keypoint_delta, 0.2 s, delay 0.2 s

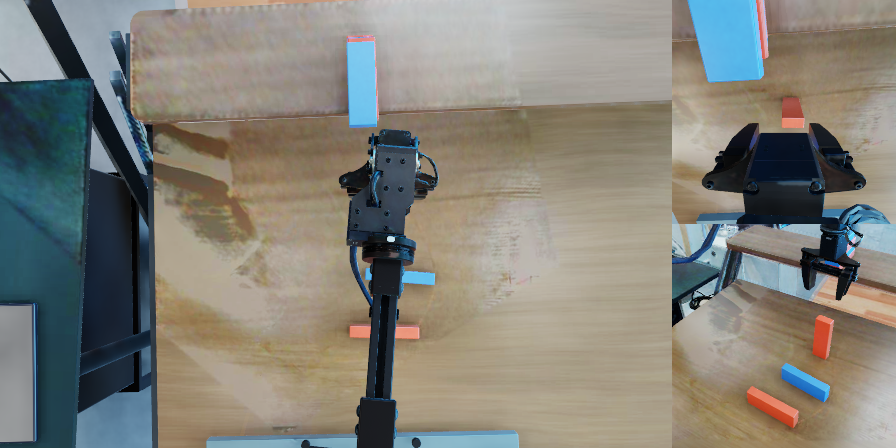R 28 701 73, -1 100 -3, 100 1 -3, 55. Camera 845, -4 100 5, 100 4 0

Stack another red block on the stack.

R507520504496500492505500490
